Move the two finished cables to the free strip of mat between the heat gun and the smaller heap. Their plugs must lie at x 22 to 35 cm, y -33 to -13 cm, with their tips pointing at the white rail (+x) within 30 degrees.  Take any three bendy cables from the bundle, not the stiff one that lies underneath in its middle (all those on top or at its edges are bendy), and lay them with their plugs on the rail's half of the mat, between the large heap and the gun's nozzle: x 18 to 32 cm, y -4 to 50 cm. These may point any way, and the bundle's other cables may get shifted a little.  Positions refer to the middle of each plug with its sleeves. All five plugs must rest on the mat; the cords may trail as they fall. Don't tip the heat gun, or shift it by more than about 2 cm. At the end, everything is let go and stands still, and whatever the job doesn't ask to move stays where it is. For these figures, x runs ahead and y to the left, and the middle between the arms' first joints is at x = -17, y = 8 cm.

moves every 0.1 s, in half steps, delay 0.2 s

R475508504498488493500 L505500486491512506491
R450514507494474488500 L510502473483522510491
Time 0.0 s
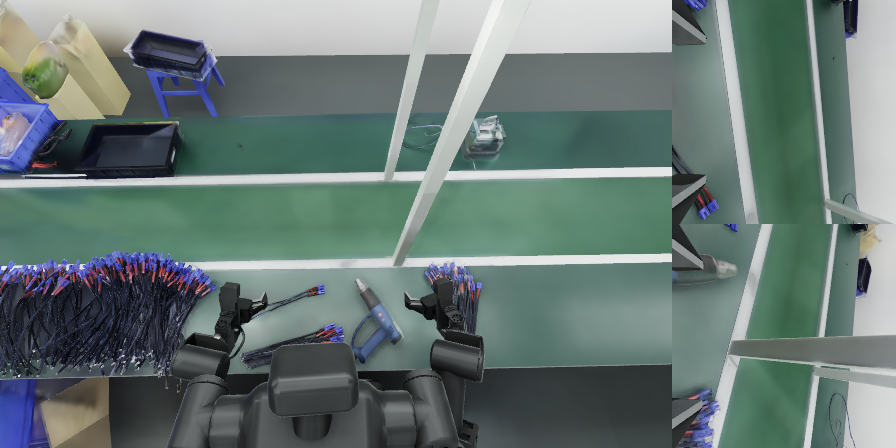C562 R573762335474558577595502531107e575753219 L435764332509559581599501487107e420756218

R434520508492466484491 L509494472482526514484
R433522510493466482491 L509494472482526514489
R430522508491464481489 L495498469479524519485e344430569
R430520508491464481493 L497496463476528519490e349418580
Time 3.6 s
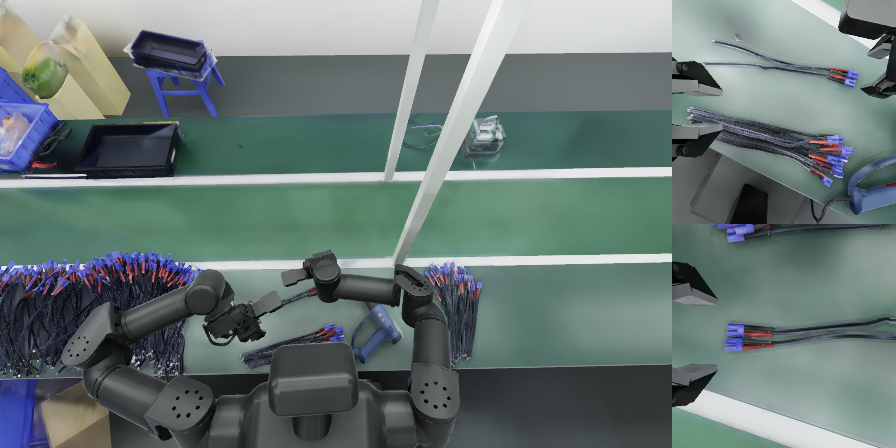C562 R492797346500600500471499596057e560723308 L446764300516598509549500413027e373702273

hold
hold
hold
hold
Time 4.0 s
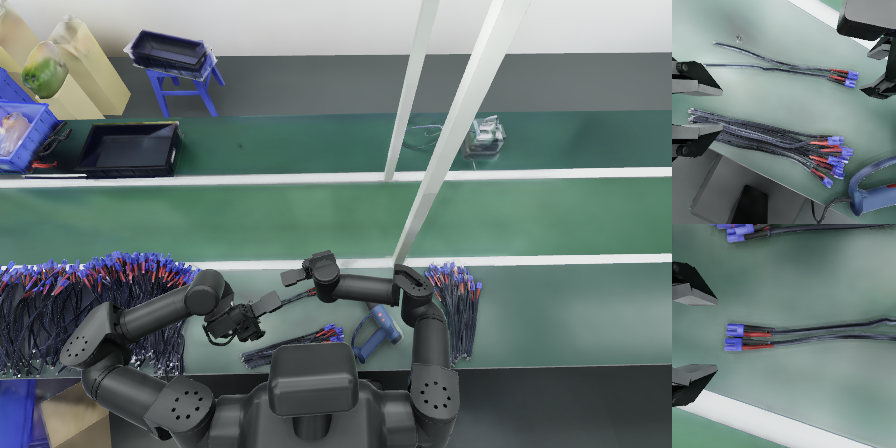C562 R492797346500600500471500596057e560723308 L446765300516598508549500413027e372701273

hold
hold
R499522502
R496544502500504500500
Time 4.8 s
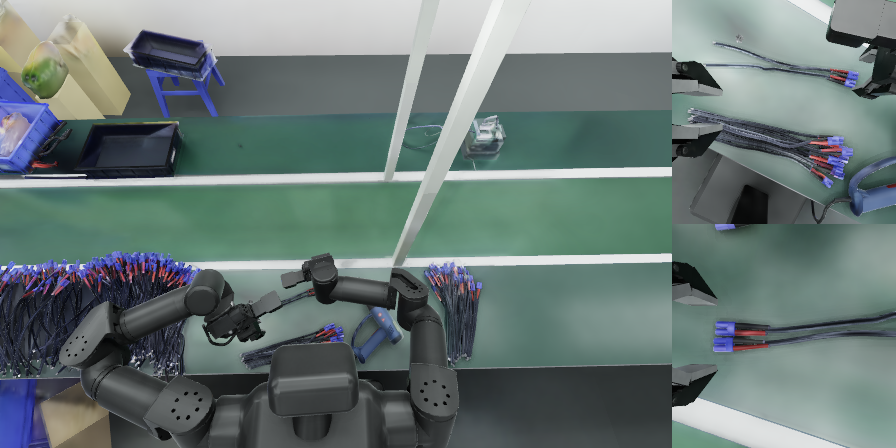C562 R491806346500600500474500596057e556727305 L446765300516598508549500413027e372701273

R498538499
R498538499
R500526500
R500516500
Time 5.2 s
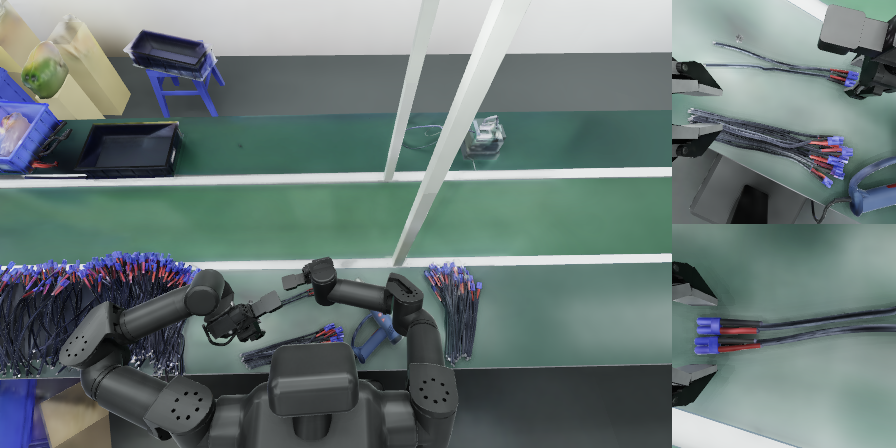C562 R491813346500600499474501597057e554730303 L446765300516598508549500413027e372701273

R497506500502500501468
R497504500502500501468
R497502500502500501477
R499502502502500501490
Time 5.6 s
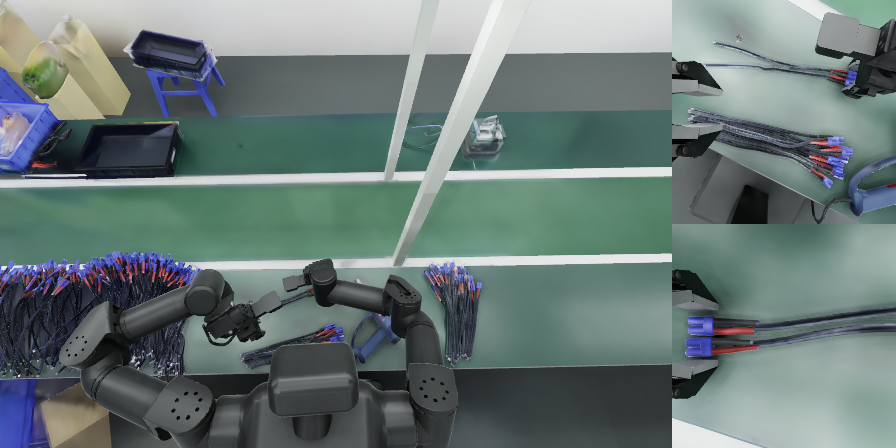C562 R491816346500600499474501597042e553731303 L446765300516598509549500413027e372701273

R499502502502500501490
R499502502502500501491
R499472502
R500442500
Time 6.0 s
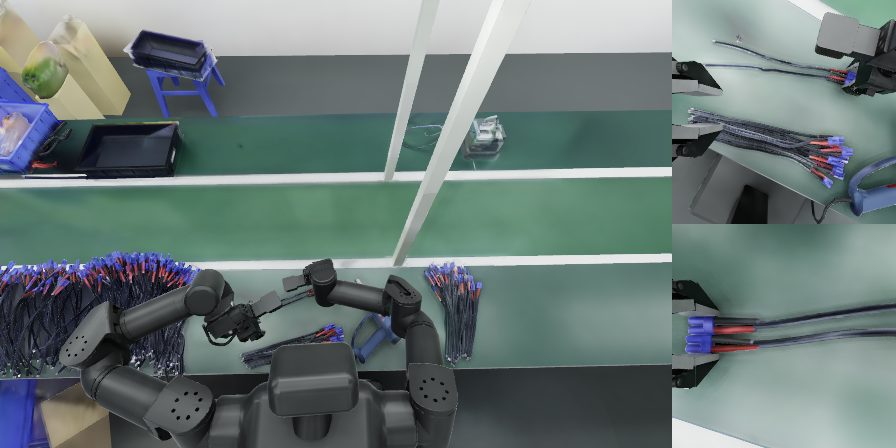C562 R491816346500600500474500597035e554730303 L446765300516598508549500413027e372701273

R500408503
R500394503
R498388506
R499390504
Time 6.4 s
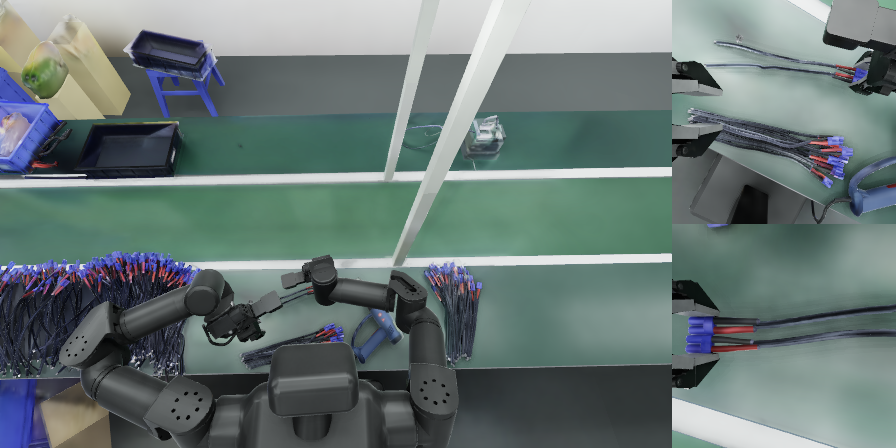C562 R491801346500600500475500597035e557725306 L446765300516598508549500413027e372701273

R501398506
R501408506
R501446506
R500478503
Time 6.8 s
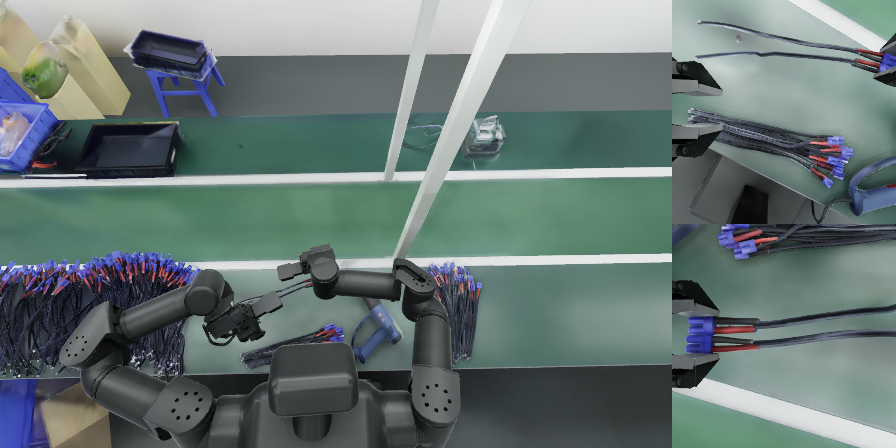C562 R491783346500600500474500597035e560717310 L446765300516598508549500413027e372701273

R504498498
hold
hold
hold
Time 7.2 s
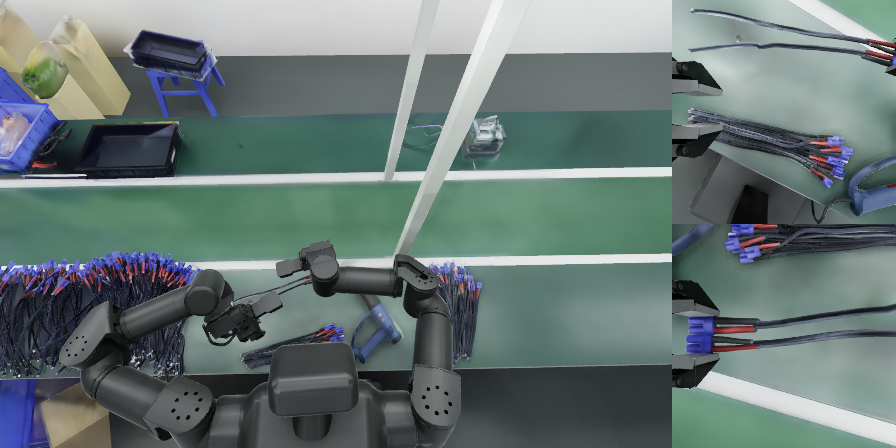C562 R491779347499600501474499597035e560714312 L446765300516598508549500413027e372701273

hold
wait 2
R526500502498488499490
R552500504498476499490
R572500506500472500490
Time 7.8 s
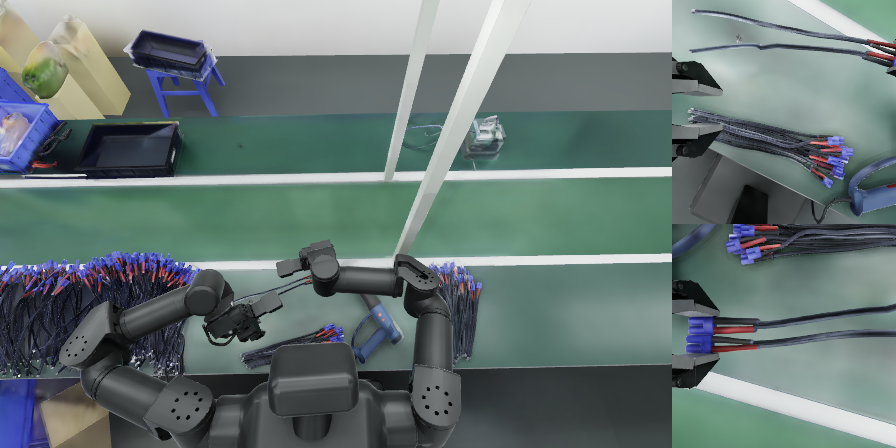C562 R492778346500600500471500596035e564714311 L446765300516598508549500413027e372701273

R574498505502470501490
R574498508502468501490 Le498482503
R572496511502468501490 Le498480503
R572496511502470501490
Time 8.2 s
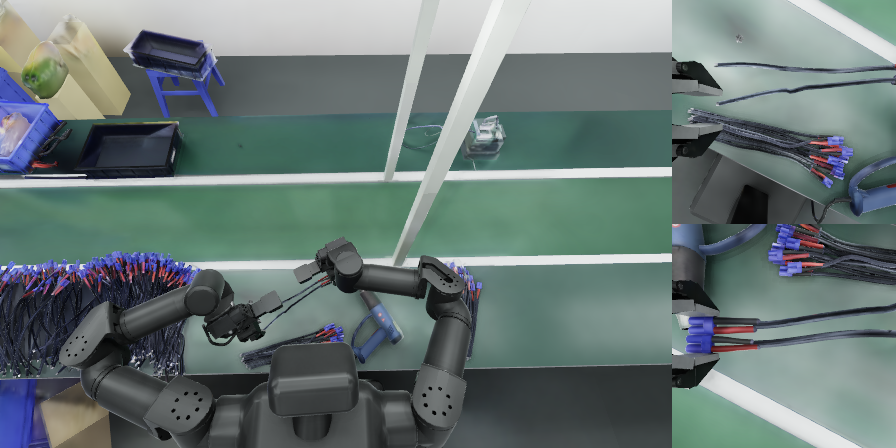C562 R505779347500600499453501588035e577711308 L446765300516598508549499413027e372700273

R572498511502470501490
R572498511502470501490
R573498512502470501490
R575498513503470502490
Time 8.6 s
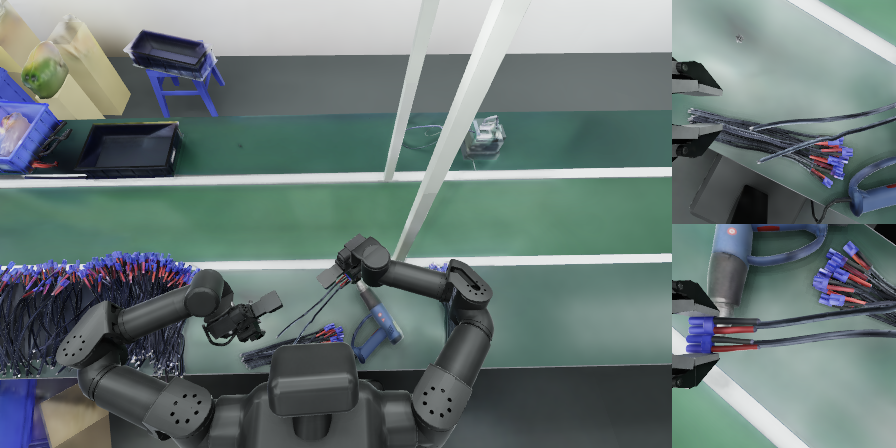C562 R522778348500600498431502573035e592707302 L446764300516598509549500413027e372698273

R573498512503470502490 Le498480503
R573498512503470500490 Le498480503
R575498513503470500490
R575498513502470501490
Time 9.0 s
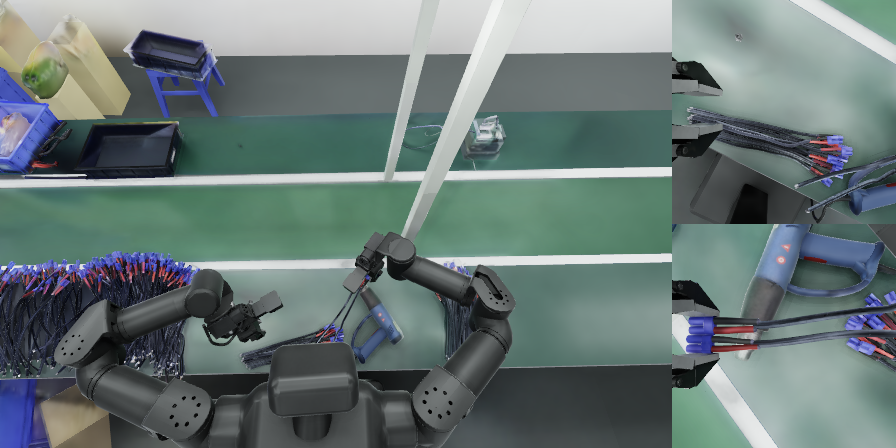C562 R536778349500600499416501555035e601704296 L446765300515598509549500413027e372697273

R576498512502472501490
R573498512502470501490 L520514503
R572498511502470501490 L541530508
R573498512502470501490 L555540506e534514555
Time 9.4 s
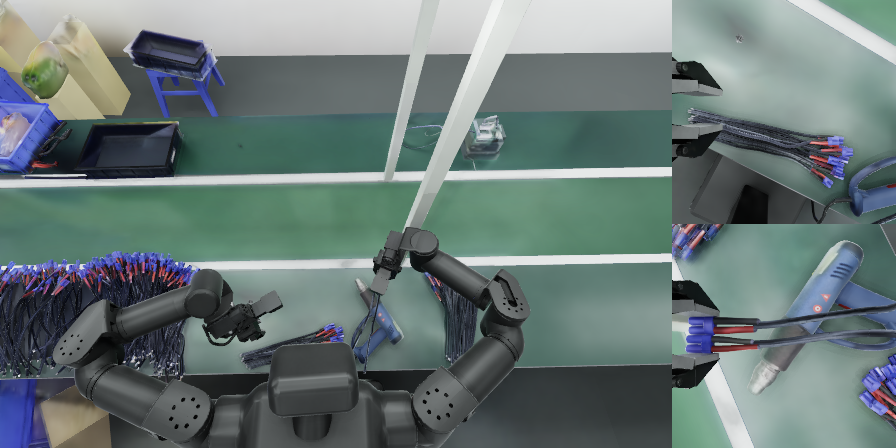C562 R551778350501600499406501534035e605701293 L447765301515598509549501413027e373697275

R574500510502470501490 L555544506e538514556
R572510511502468501490 L553542509
R566518509499464502490 L553542509
R554534508499472502490 L555544506
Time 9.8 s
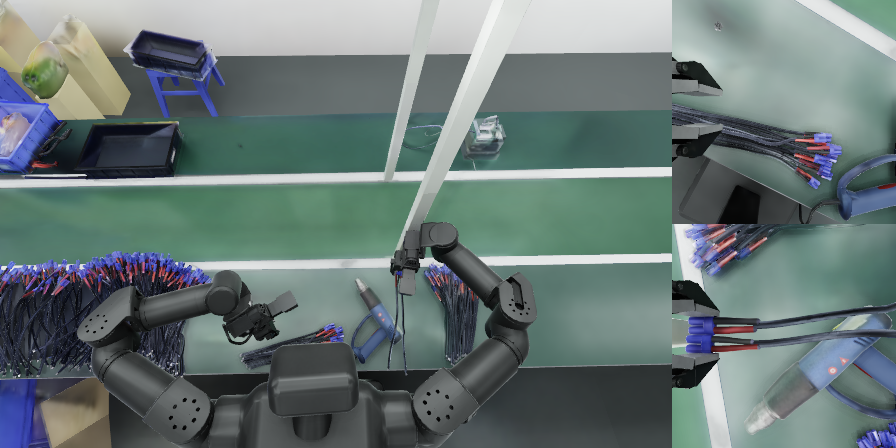C562 R567779351501600500401501511035e606699292 L458773303516598509549500413027e380701284

R544544508500484503490 L555544506
R529560501499492502490 L554544508
R517570498 L554544508
R504574495 L554544508
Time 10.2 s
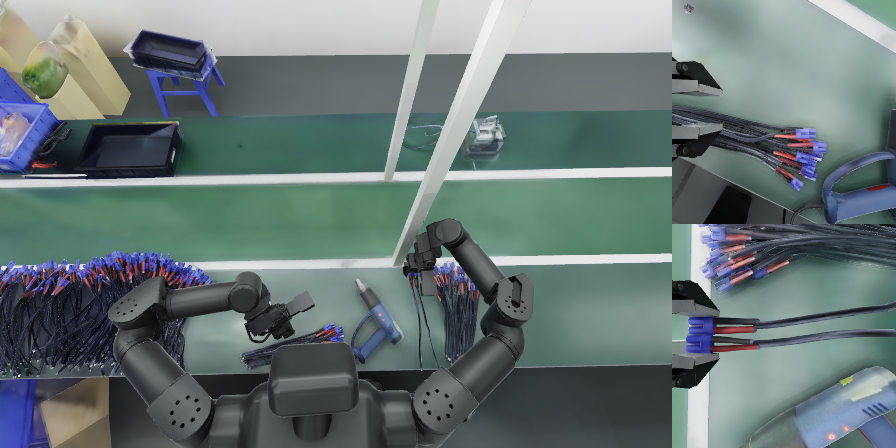C562 R577787353501600501400501496035e604701294 L470781305516598509549500413027e389707292

R498576496 L554542508
R495576496 L554542510
R495576496 L553542509
R496548495 L532528504
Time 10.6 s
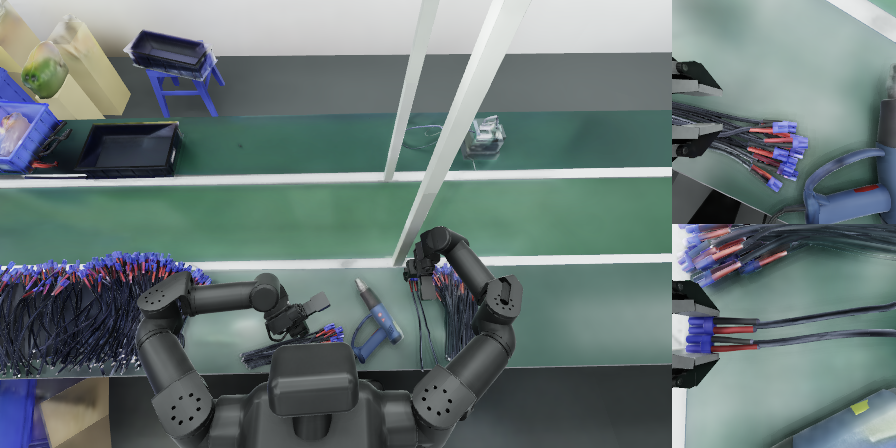C562 R578802353501600500400501495035e601707295 L481789307516598509549500413027e398712298

R495542494 L528524503e531524505
R497544500 L530526507
R496546495 L534526505
R496530495 L519516504
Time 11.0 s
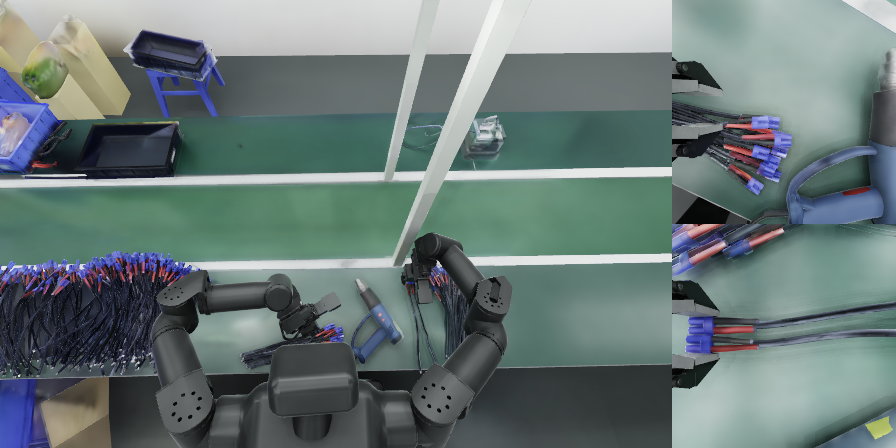C562 R578811353501600500400501495035e597711296 L488795308516598508549500413027e406717300

R498514496 L516514502
R497506498 L515514504
R498502499 L516514502
R497502498 L513512502
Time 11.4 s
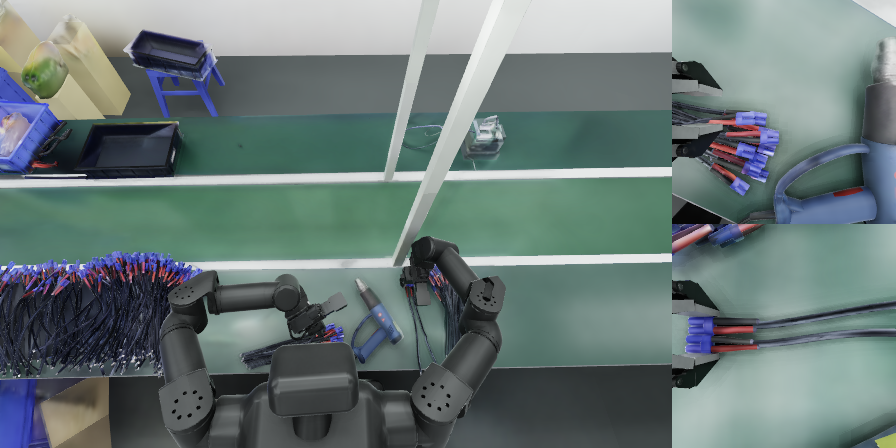C562 R578815353501600500400501496035e596713297 L492798309516598508549500413027e410720301

R496502499 L512512501
R496502499 L509510502
L508508503
L508508503
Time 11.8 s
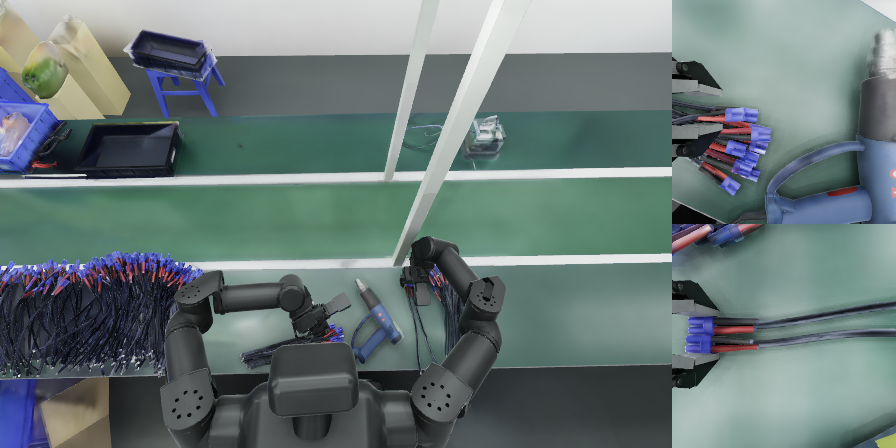C562 R577815353501600500400501496035e595713297 L494799309516598508549500413027e413721302

L506508502
L503506500
L500504500
hold
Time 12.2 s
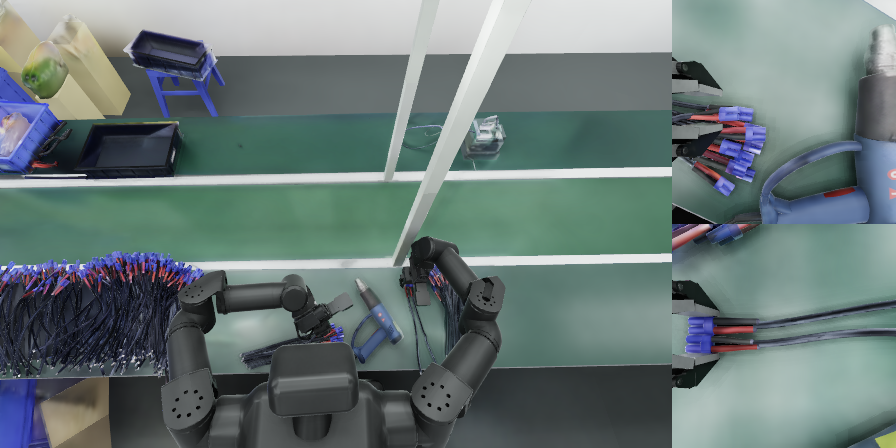C562 R577815353500600500400500496035e595713297 L496800310516598508549499413027e414721302

hold
R500500500500500500517 L504520501502494501500
R501500498500500500517 L506538502500488500500
R501500498500500500513 L504542498499492502500
L503538500
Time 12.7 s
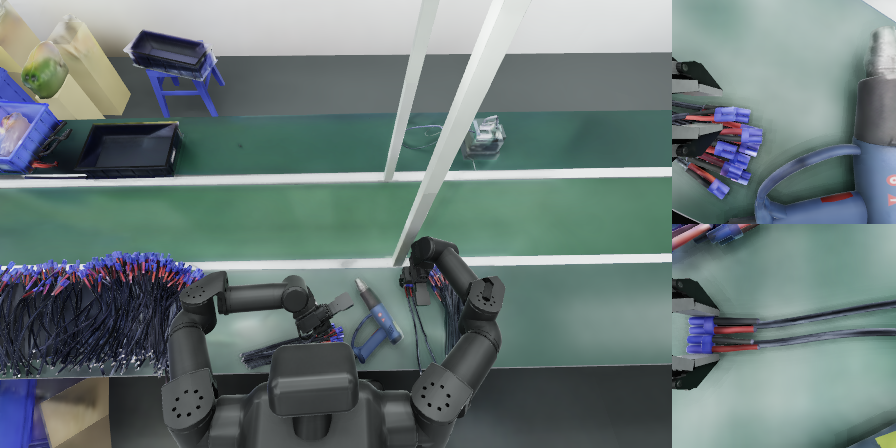C562 R577815353500600500400500496047e595713297 L497804310516598510553500415027e415723301

L506534502
L503534502
L502524501
L500514500
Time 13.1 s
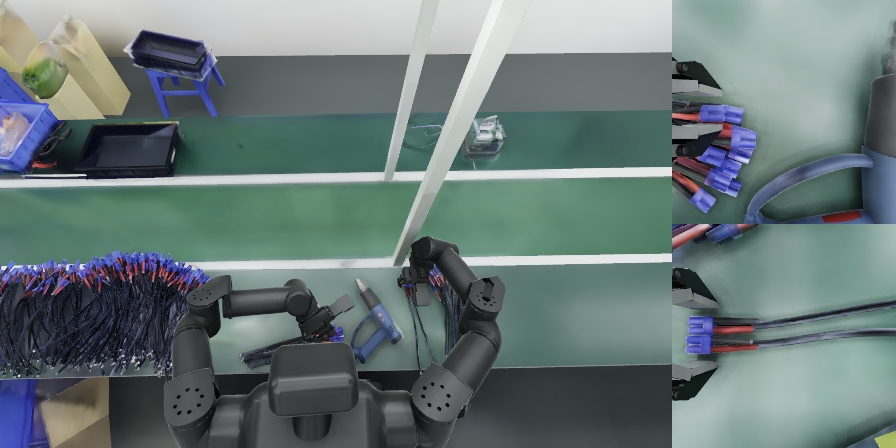C562 R577815352500600500400500496050e595713297 L498811311515598510554500416027e417726300

L502506501500500500482
L500502500500500500482
L500500500500502500487
L499500502500502500493
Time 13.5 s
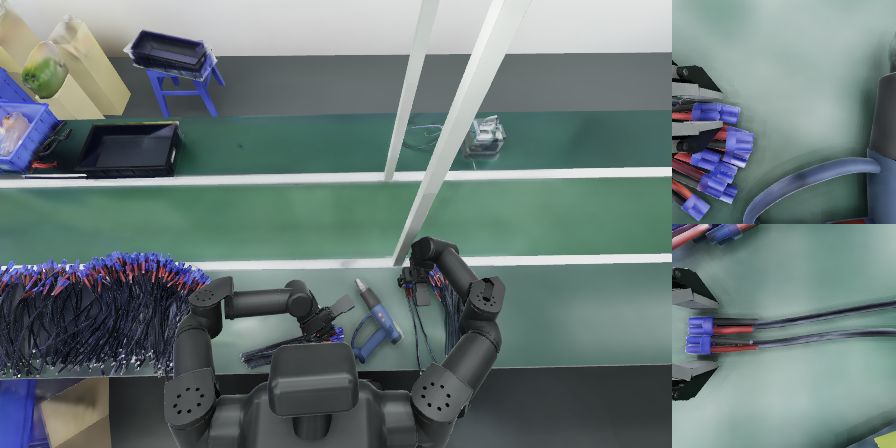C562 R577815352500600500400500496050e596713297 L498813311515598509554500416019e418727300

L499500502500500500493
L499500502502500501493
R500474500 L494466498
R500450500 L489432494
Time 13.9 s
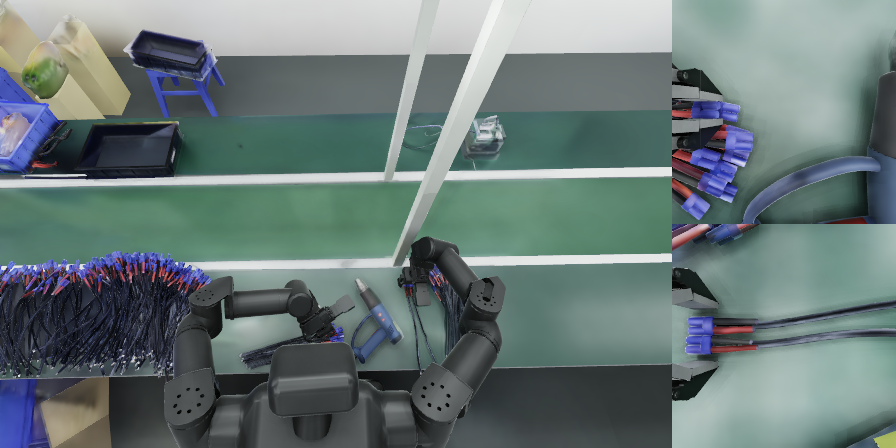C562 R577815352500600500400500496050e596712296 L498813311515598509554500416017e417726300

R501422498 L487408498
R500410493 L488404499e470476503
R503432492 L494442501e484490498
R504460495 L500480503
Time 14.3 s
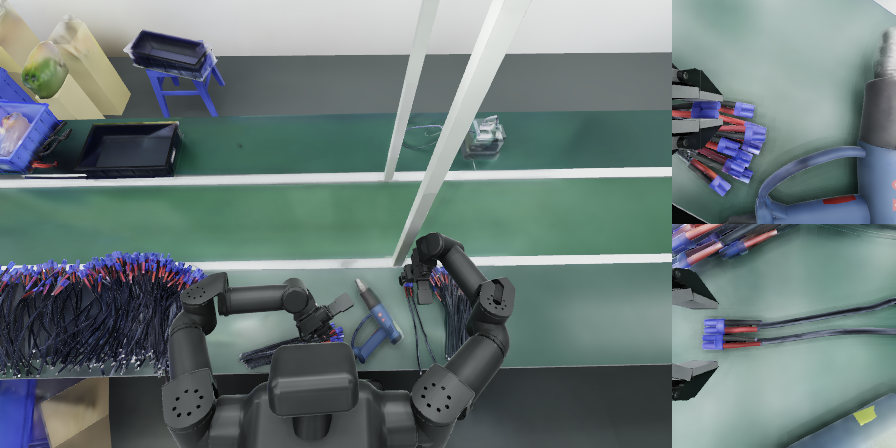C562 R577802351500600499400500496050e601709294 L495797309514599509554500416017e414722301

R502478494
R501480498
R501484498
R501484498
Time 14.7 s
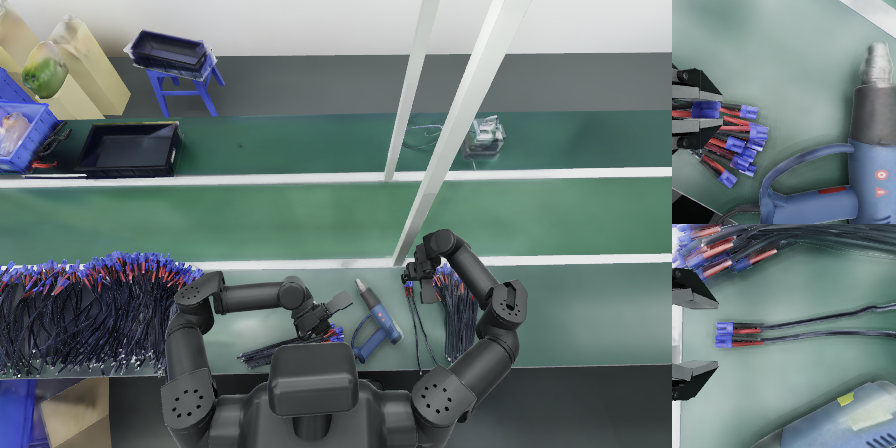C562 R577796349500600500400500496050e604706292 L495795309514598510554500416017e413721301

R502486497
R503486500
R502486497
R503490500
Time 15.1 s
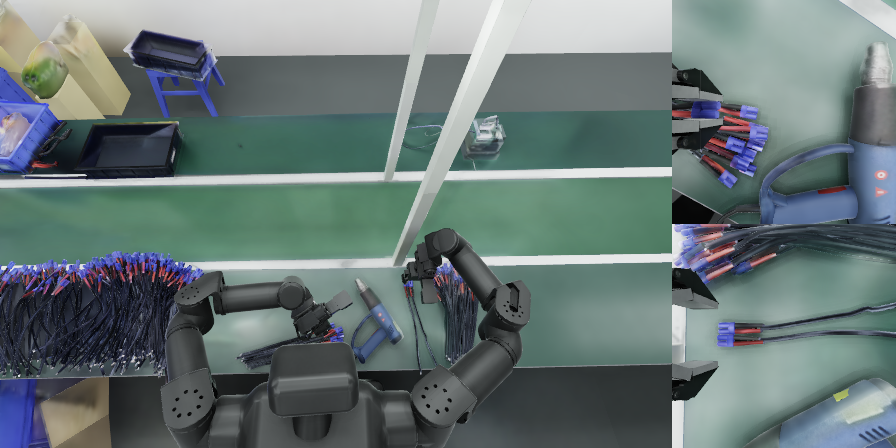C562 R577794349500600500400500496050e605705291 L495795309514598510554500416017e413721301

R502496501
hold
hold
hold
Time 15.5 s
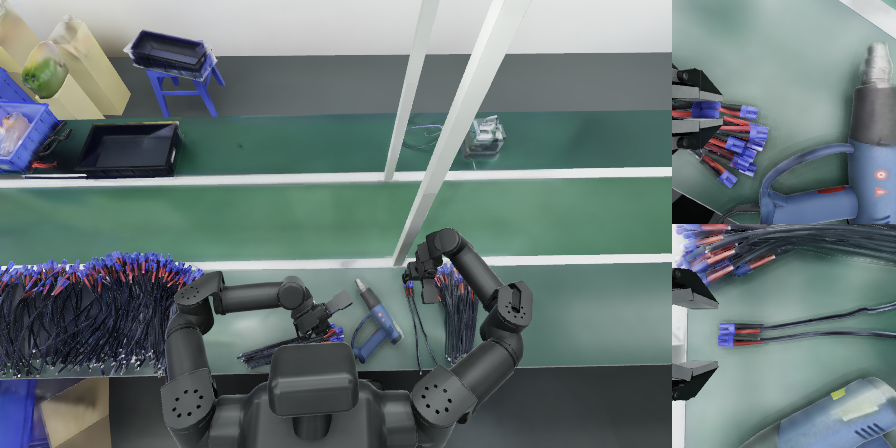C562 R577793349500600500400500496050e606705290 L495795309515598510554500416017e413721301

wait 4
L495504524
L491508548500502500490
L488508570
L488508570
L488508570502502501490
L488508570
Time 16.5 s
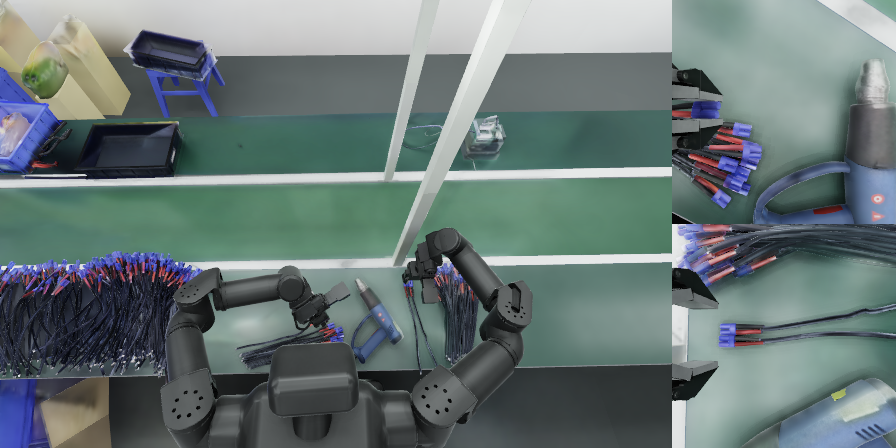C562 R577793349500600500400500496050e606705291 L493797318515599508553499415017e414720303

L489508572
L488508570503502500490
L486508569
L486508569
